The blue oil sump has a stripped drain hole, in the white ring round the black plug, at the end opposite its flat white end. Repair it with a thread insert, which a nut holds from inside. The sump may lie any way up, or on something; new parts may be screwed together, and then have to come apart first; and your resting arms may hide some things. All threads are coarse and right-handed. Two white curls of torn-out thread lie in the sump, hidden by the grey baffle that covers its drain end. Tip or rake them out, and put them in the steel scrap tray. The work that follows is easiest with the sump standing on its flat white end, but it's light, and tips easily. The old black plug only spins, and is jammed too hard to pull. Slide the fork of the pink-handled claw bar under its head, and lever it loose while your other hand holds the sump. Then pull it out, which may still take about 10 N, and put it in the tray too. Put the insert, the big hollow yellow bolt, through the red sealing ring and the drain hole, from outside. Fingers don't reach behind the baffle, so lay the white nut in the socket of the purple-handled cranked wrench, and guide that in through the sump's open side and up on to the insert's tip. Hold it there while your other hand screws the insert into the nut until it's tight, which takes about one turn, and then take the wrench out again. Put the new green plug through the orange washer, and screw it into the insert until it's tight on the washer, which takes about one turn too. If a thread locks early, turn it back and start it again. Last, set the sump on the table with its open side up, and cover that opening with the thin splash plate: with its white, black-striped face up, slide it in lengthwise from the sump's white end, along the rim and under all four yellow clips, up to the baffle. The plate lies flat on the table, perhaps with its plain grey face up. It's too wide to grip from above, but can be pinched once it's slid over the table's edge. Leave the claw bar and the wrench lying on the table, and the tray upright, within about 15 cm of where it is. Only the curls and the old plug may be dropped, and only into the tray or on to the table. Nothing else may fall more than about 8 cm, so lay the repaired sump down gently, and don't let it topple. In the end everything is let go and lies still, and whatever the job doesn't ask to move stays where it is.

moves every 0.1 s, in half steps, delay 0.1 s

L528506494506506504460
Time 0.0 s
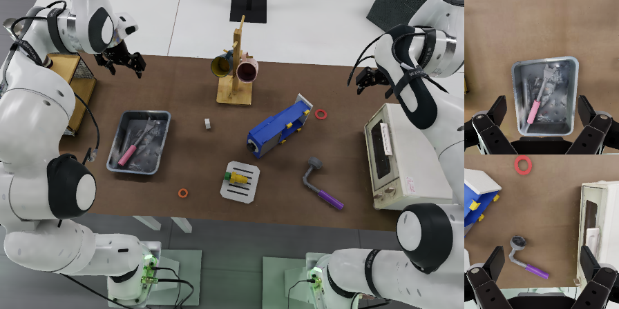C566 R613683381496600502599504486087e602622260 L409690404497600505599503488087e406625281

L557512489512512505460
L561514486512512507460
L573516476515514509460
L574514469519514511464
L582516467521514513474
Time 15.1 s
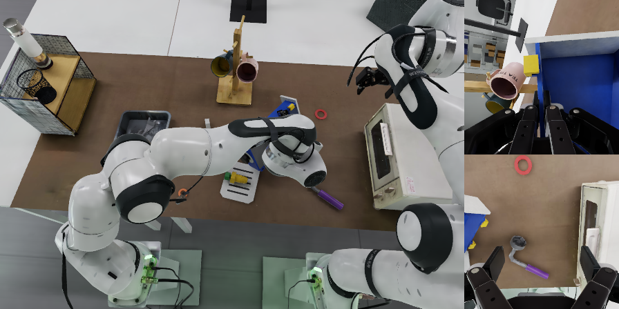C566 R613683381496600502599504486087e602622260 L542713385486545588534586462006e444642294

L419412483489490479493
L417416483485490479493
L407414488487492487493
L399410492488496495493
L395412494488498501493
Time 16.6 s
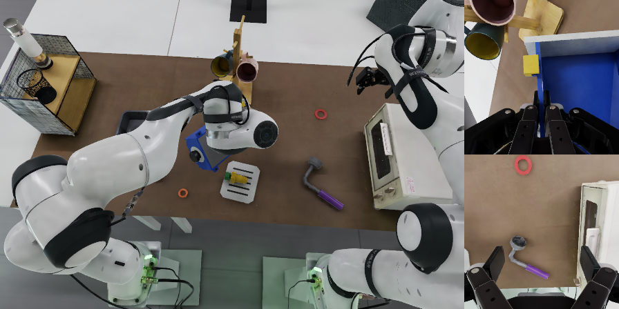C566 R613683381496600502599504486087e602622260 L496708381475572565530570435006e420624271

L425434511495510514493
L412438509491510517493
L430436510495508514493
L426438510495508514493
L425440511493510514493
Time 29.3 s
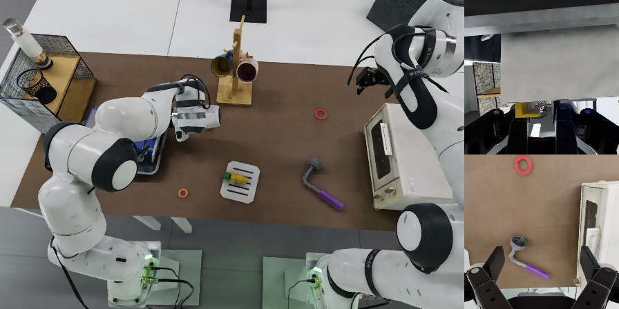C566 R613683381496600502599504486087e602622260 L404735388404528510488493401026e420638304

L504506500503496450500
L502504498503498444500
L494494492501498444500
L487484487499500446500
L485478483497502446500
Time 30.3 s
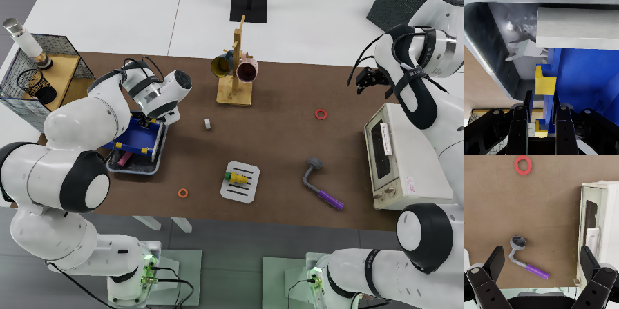C566 R613683381496600502599504486087e602622260 L406740389444583504492499400026e410627288

L483488483497506448500
L483490483497504450500
L483494483497504452500
L483498485498506460500
L485500485498506468500
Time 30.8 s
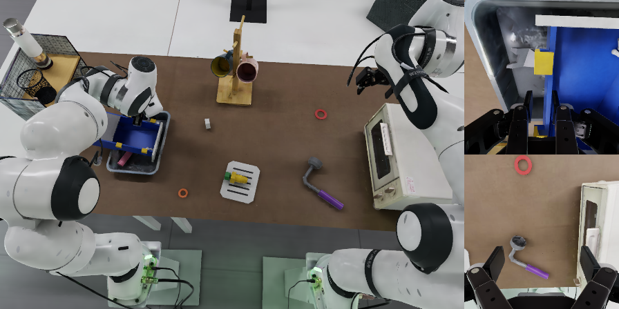C566 R613683381496600502599504486087e602622260 L405741389474597501492499400026e407625282

L485504485501506480500
L489506487501504488500
L489506487502504494500
L491502487502504496500
L491498489
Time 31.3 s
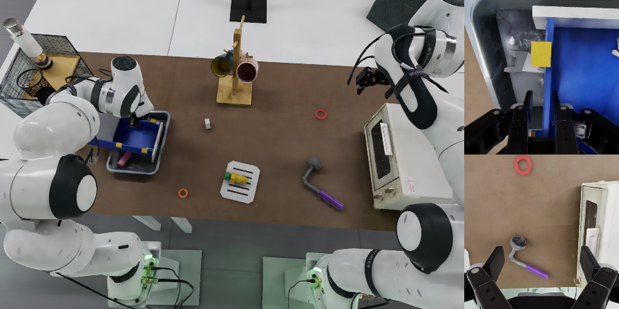C566 R613683381496600502599504486087e602622260 L404744389483599500491499400026e406625282

L489494491
L489492491
L489492491
L489492491
L493492490
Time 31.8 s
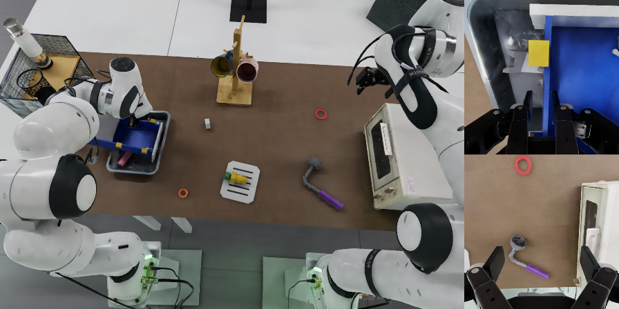C566 R613683381496600502599504486087e602622260 L403744388484599501490499401026e405625281

L498492492
L500494494
hold
hold
hold
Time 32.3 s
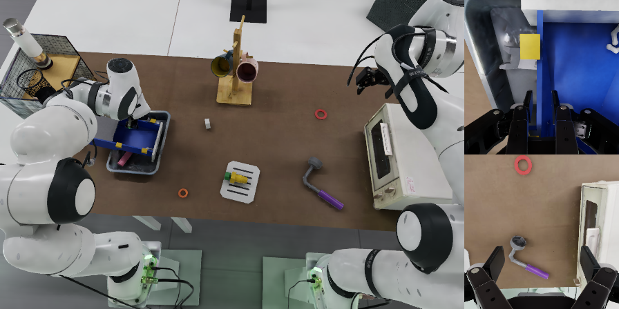C566 R613683381496600502599504486087e602622260 L403743387484599502489500401026e406624279

L502502504
L502502504
L502502504
L502502504
L502502504
L502502504
L502502504
L502502504
L502502504
L502502504
L502502504
L502502504
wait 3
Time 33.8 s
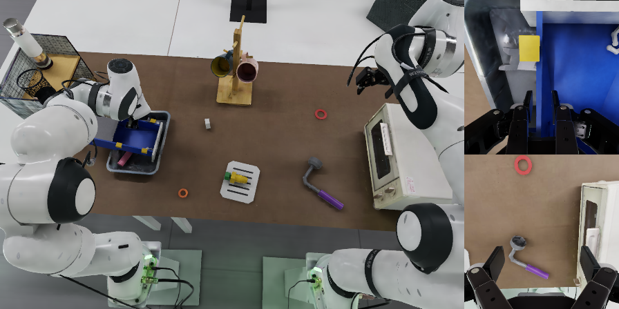C566 R613683381496600502599504486087e602622260 L403743387484599501489500401026e406624279

hold
hold
hold
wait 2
L500498498500500500474
L500498498500500500474
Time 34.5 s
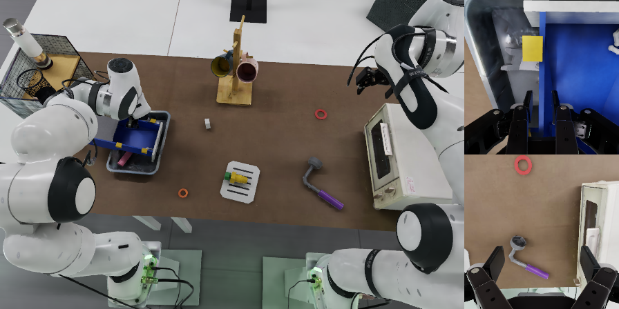C566 R613683381496600502599504486087e602622260 L403743388484599502489500401024e406624280

L500498498500500500476
L500498498500500500486
L498498498500500500493
L498498498500500500493
L498498498500500500493
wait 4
L498476498501500512493
L496452498501500522493
L492430498504502538493
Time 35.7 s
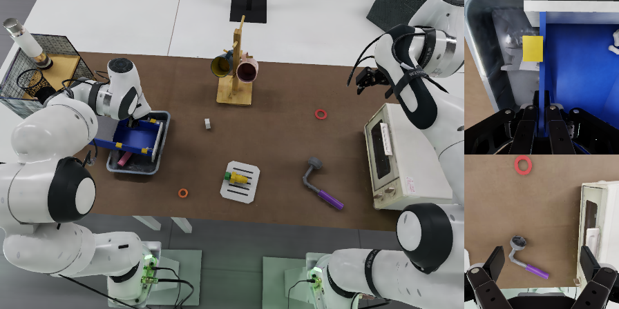C566 R613683381496600502599504486087e602622260 L403743388482598501489500401006e406624279

L488410501507502550493
L484402503511502557493
L480398505514502559493
L476400505514502561493
L472402506514504561493
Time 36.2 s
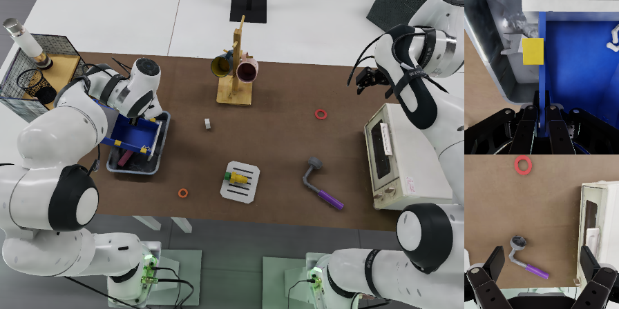C566 R613683381496600502599504486087e602622260 L402733387454589505488499401006e409624277

L472404508514504561493
L473404510514506561493
L475402512514506561493
L477404513514506561493
L479404515514506561493
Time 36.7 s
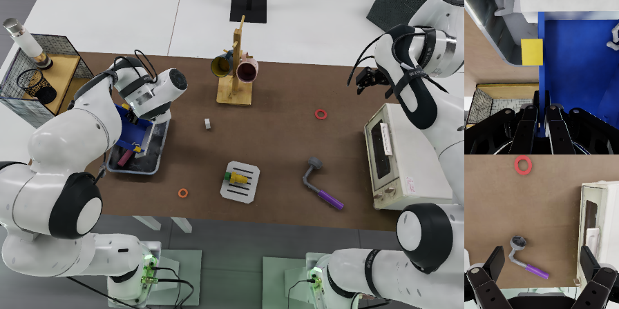C566 R613683381496600502599504486087e602622260 L399722386427568511485501401006e411624277

L481408517512506561493
L483408519512506561493
L485410519512506561493
L487408521512506561493
L489408521510506562493
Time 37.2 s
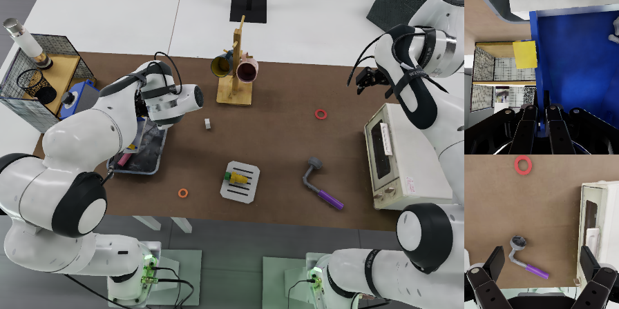C566 R613683381496600502599504486087e602622260 L395711386409538517483502401006e413625281

L497412518510506562493
L503416518510506560493
L513424515512508559493
L519430515511508557493
L529440512511508557493
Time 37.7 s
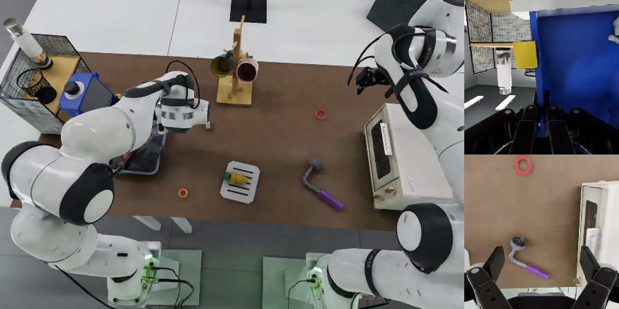C566 R613683381496600502599504486087e602622260 L394702386402506520480502402006e416628288

L535446508511506557493
L540454506511506555493
L546458505509506556493
L551462507509506556493
L551462507511506553493
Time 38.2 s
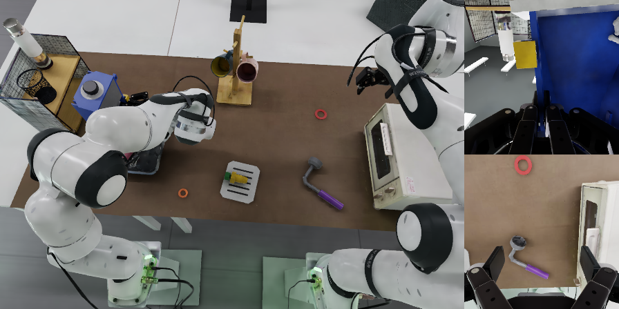C566 R613683381496600502599504486087e602622260 L399698385406475522477501403006e420634298

L541466508508504540493
L537468508508502536493
L533466508508502534493
L533462508510502533493
L529466508508502528493
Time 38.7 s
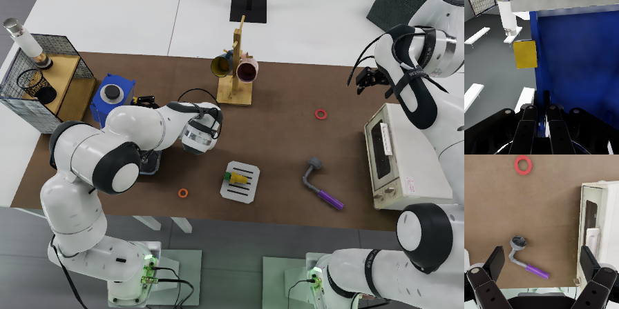C566 R613683381496600502599504486087e602622260 L404697384413456523474500403006e424640306

L530468506508502528493
L532470506508502528493
L534468504508502530493
L530472504507502524493
L524474505505502518493
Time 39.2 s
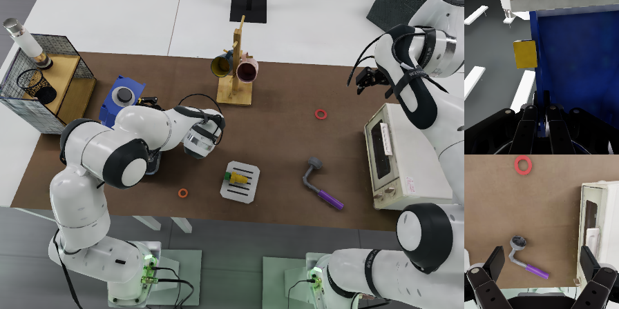C566 R613683381496600502599504486087e602622260 L408696384420444522473499404006e426644310

L518474507505500512493
L514472507505500510493
L512472507504500508493
L512472507502500508493
L510478505500500506493
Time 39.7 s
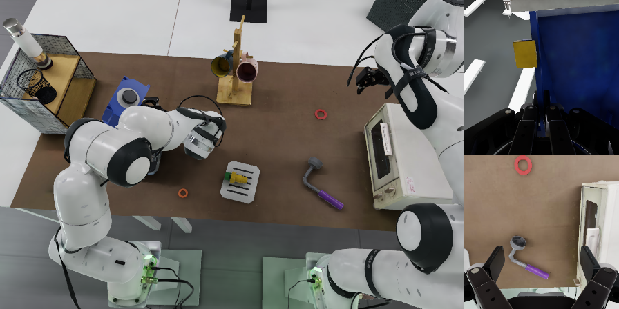C566 R613683381496600502599504486087e602622260 L409695384422441521473501404006e427645311

L508484504
L504492502
L502494500
hold
hold
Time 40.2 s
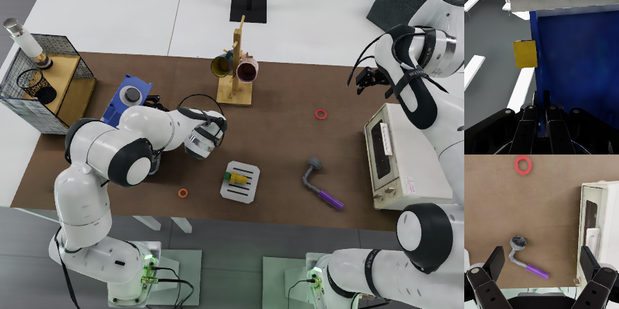C566 R613683381496600502599504486087e602622260 L410693385423440521473500404006e427645311

hold
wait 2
L504498500497502490493
L512498499495502480493
L530500500490504469493
L544504497485506457493
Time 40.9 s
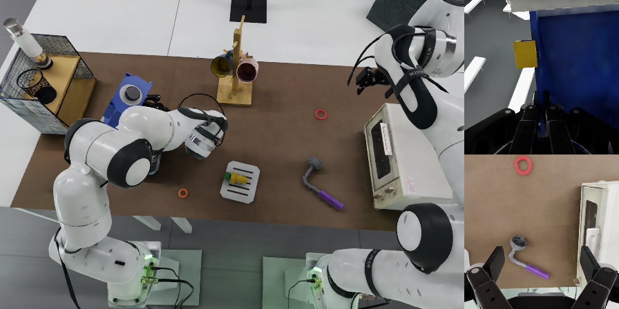C566 R613683381496600502599504486087e602622260 L412693385421443523473499404006e427644309

L564508496485510455493
L580512497485514459493
L576514495488514467493
L580522497489518477493
L580530499491518483493
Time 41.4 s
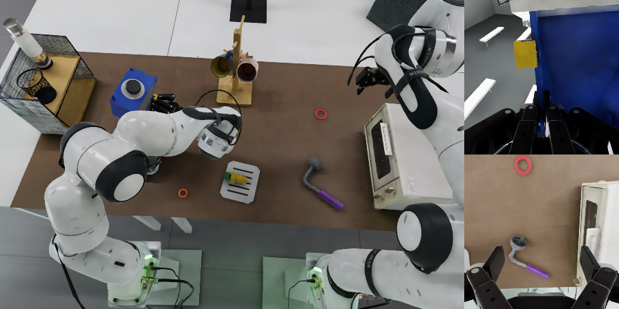C566 R613683381496600502599504486087e602622260 L426693385414463534464499407006e429639302

L582534499491520485493
L588536499493520486493
L592536500493522486493
L594536500493520488493
L596538504491522489493
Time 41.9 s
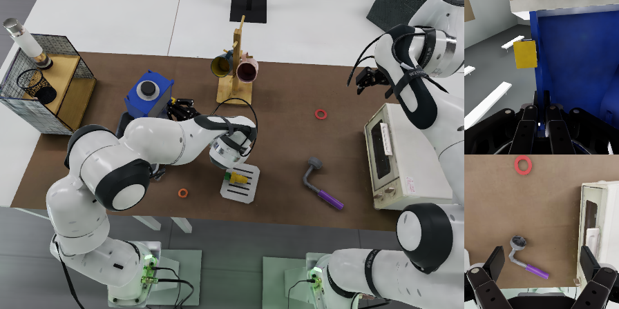C566 R613683381496600502599504486087e602622260 L442696384418469548450498413006e432638299

L599540506491522491493
L599540508491522491493
L601538510494522492493
L603538510494522492493
L601538510492522492493
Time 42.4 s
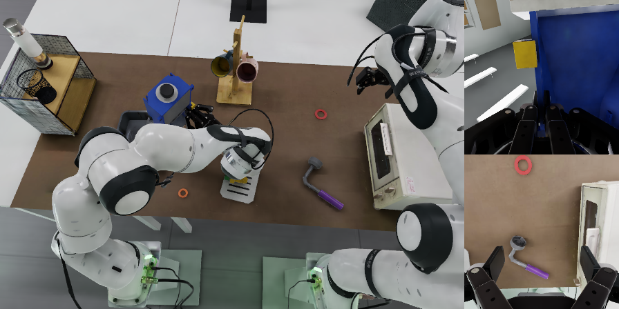C566 R613683381496600502599504486087e602622260 L459701384425474561437497422006e437640298

L603540510491522491493
L603538508491522491493
L601536508492522492493
L603536508490522493493
L603538508490522493493
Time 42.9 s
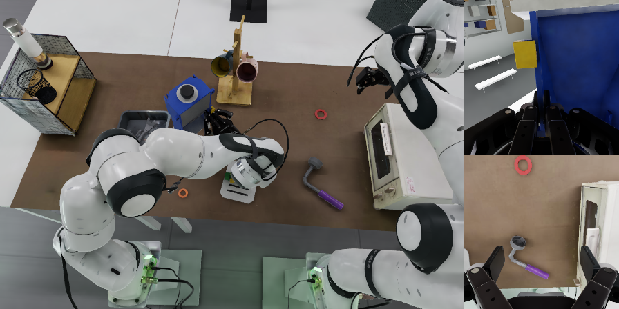C566 R613683381496600502599504486087e602622260 L477705384435479573426497433006e441642298

L603538508490522493493
L603538508490522493493
L603538508490522493493
L603538508490520493493
L603538508490520495493
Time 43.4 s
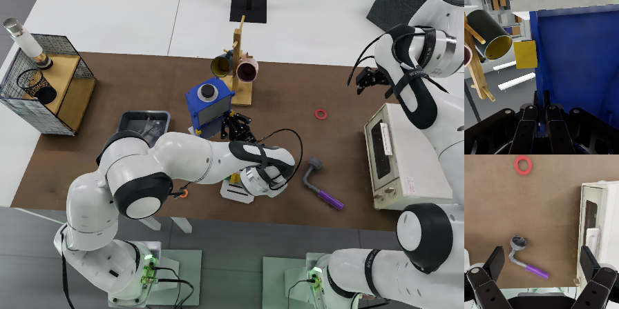C566 R613683381496600502599504486087e602622260 L495709383448484584416495446006e445645297

L605540508490522495493
L603540508490522495493
L603540506490522493493
L603540506490520493493
L603538508490520495493
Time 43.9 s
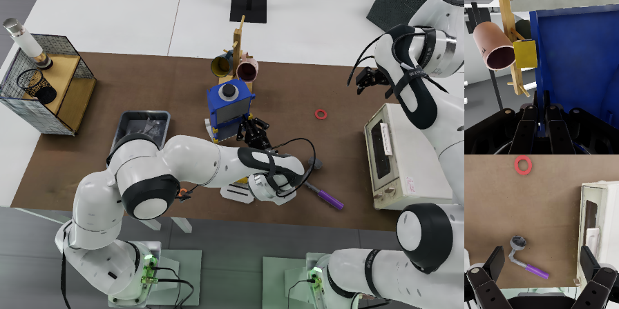C566 R613683381496600502599504486087e602622260 L513713383461489591408495460006e449648298

L603542508488520495493
L595544508490518495493
L583542509490516495493
L569540510492512494493
L551544511492508494493
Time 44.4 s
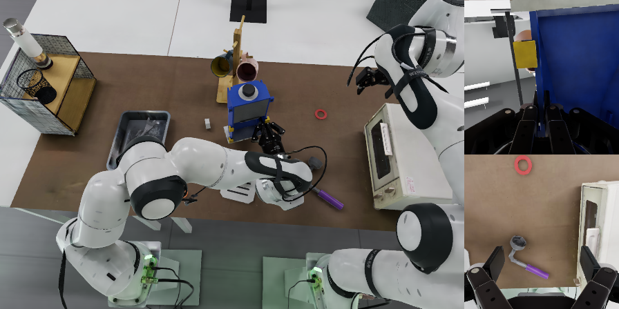C566 R613683381496600502599504486087e602622260 L529717383473493596404494473006e452651299

L537546510494504494493
L527546510496502496493
L521544511496502496493
L519540511496502496493
L517538511496500494493
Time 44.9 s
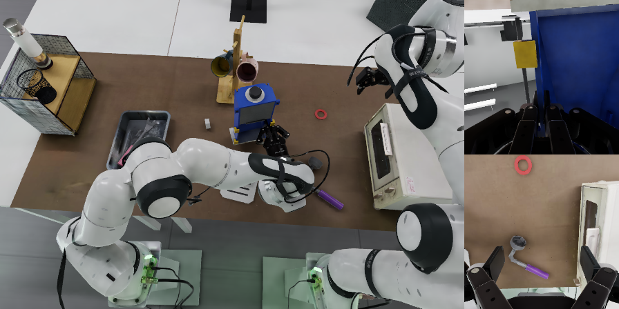C566 R613683381496600502599504486087e602622260 L533722383476495597403493476006e454654300

L517534511498500494493
L517534509498500494493
L515530509498500494493
L511526509498500494493
L509522509498500492493
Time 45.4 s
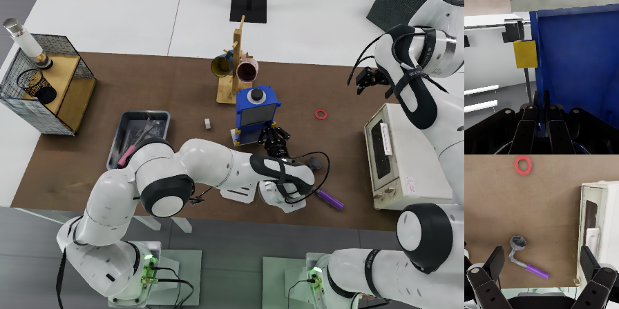C566 R613683381496600502599504486087e602622260 L534725383477495597403492477006e456656300

L509518509498500492493
L509518509498500492493
L507518510498500492493
L504516508500498494493
L502514506
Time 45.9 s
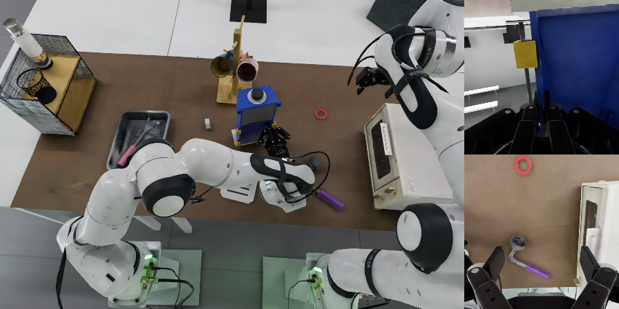C566 R613683381496600502599504486087e602622260 L535726384477496597403493477006e456657301

L502510502
L502504498
hold
L500494496
L498492498
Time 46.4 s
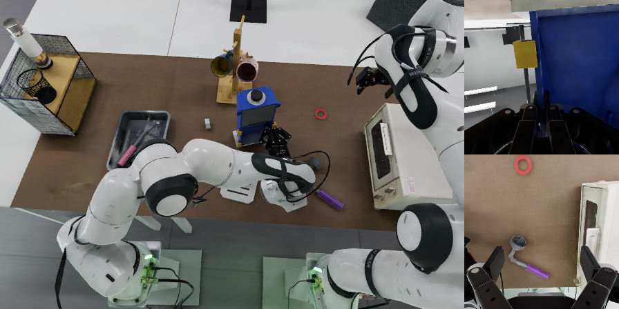C566 R613683381496600502599504486087e602622260 L536728384477497597403495477006e457659301

L496494498
L494494498
L494496498
L494496498
L496496498
L496498498
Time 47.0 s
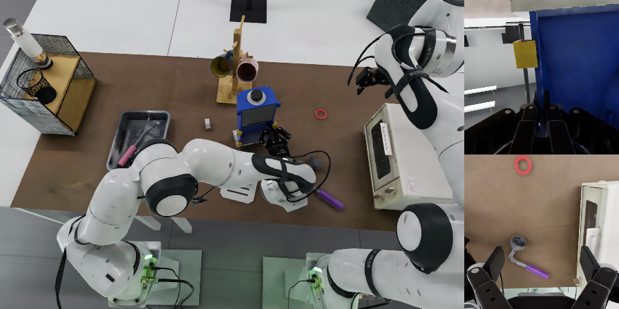C566 R613683381496600502599504486087e602622260 L535727384476496597403495476006e457659301

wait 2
L500510498
L502520498498502504493
L502526498
L502532498
L504532500498500504493
L504530500
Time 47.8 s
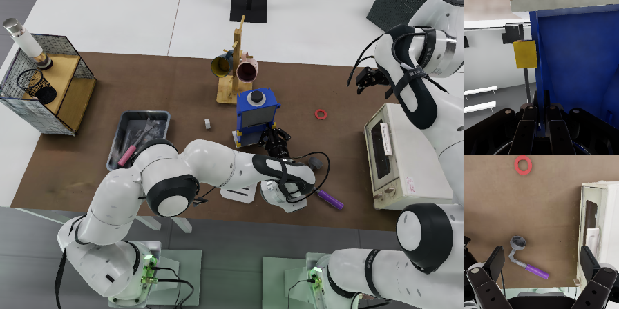C566 R613683381496600502599504486087e602622260 L535730384476496597403494476006e458660301

L504528502
L506526502
L506522504
L506516504
L506512504
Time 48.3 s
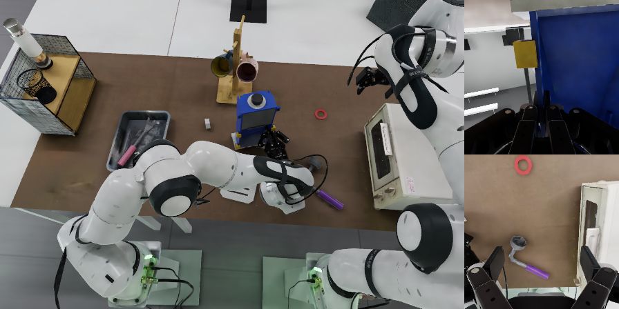C566 R613683381496600502599504486087e602622260 L535733383477497597403492476006e459661302

L508508506
L508506506
L508506504
L506506504
L504506502
L502504502
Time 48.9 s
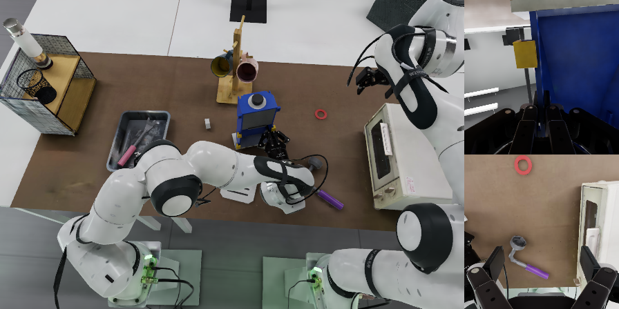C566 R613683381496600502599504486087e602622260 L536734384477496597403492476006e459662302

hold
hold
hold
hold
R500500500500500500460 L500500500500502500530
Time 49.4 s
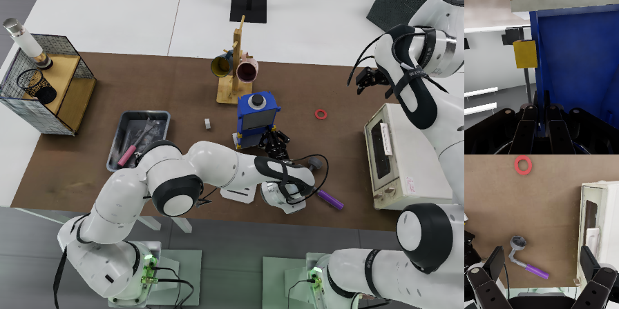C566 R613683381496600502599504486087e602622260 L536734384476496597403493476006e460663302

R500500500500500500460 L500500500500502500530
R500500500500500500460 L500502500498502500530
R500500500500500500460 L498518496494502500520
R500500500500500500467 L498518496494502500511
R500500500500500500477 L498520496494502500500
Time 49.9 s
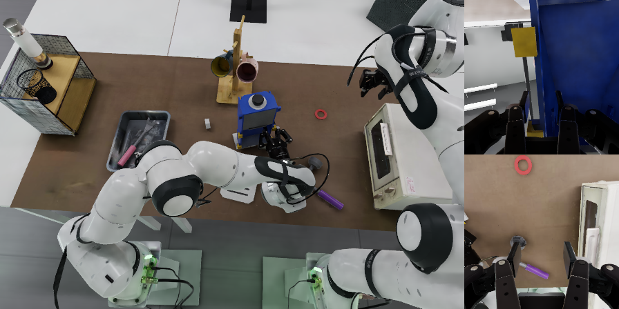C566 R613683381496600502599504486043e602622260 L536732384476494597403494476037e460663302

R500500500500500500488 L496522496494502500500
L496520498494500500500
L494516498
L496510500
L496506500
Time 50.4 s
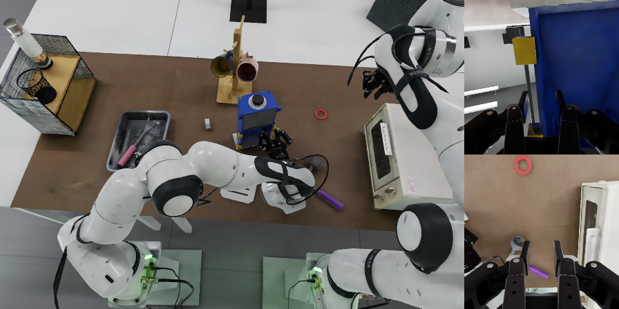C566 R613683381496600502599504486030e602622260 L536734384477496597403493476037e460663302

hold
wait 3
L506500472
L515502443
L514500439
L511486421
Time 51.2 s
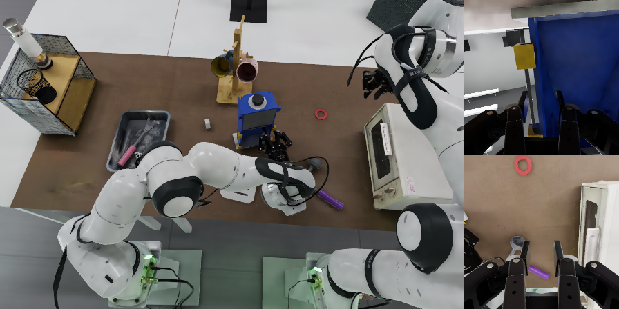C566 R613683381496600502599504486030e602622260 L537736380477498597403492477037e460662301

L501474414502496498500
L493468416502494498500
L477448421500492496500
L464432430500488496500
L452420435498486496500
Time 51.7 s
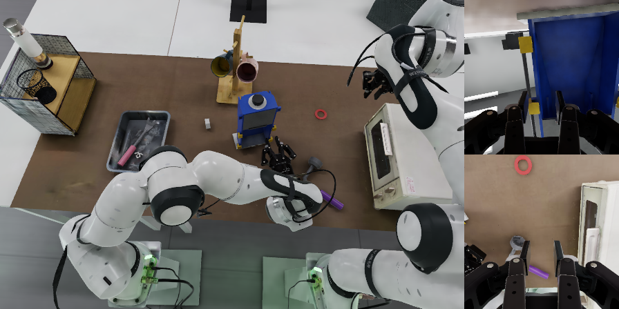C566 R613683381496600502599504486030e602622260 L537732366474500597404491474037e461659296

L459434454500490496500
L453434457500490496500
L443434457498488496500
L433430454496484496500
L446442465498488496500
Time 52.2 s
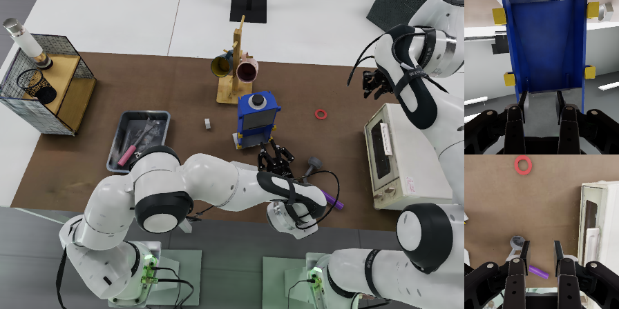C566 R613683381496600502599504486030e602622260 L530722357466505594406493467037e456650291

L436444472498486494500
L421452479496482492500
L405454482495478490500
L425460487498482492500
L424466497498482492500
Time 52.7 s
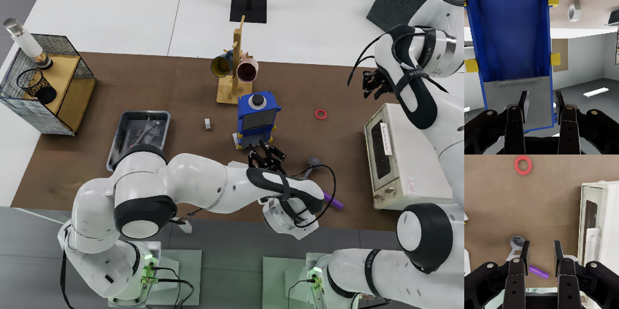C566 R613683381496600502599504486030e602622260 L517715354456511589410494457037e449642288

L418476503497482490500
L406484510495478488500
L428488508497484490500
L426488510497484488500
L422490509495482486500
